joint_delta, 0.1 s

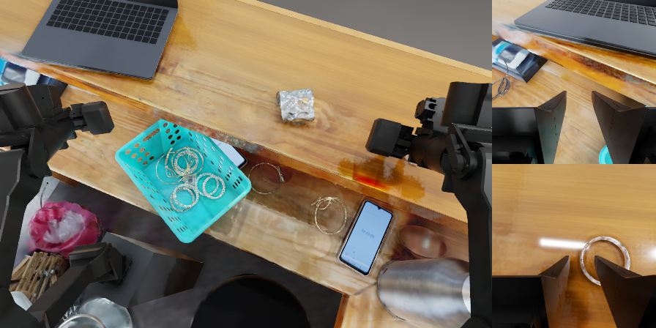R joints 15 110 118 -66 5 8, 459 -207 248, 53 5 -84, 9 -100 0, 31. L joints 30 60 54 -32 1 -1, 283 473 221, 69 39 -61, 50 -87 2, 31. Camera 115 3 779, 32 13 -94, 38 -93 0

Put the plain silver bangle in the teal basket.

R502499486510507504499 L500500500500500500501
